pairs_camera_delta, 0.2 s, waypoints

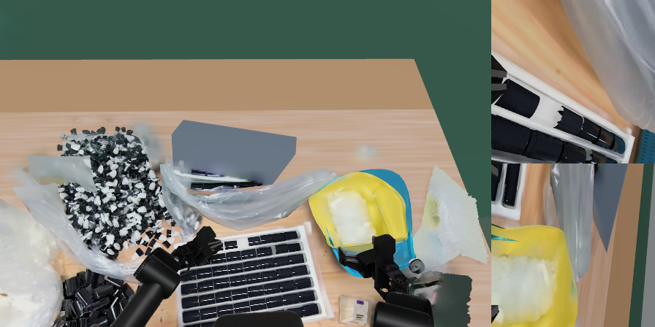R 333 242 1020, -25 -40 88, 96 -24 17, 107. L -102 298 1210, 56 -1 83, 59 71 -39, 6. Camera 1251, 2 -50 -87

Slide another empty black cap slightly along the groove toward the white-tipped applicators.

L: position x=-3 y=-2 z=-4 rotation rx=-0.2 ry=-0.8 rz=-0.5 grip=-1
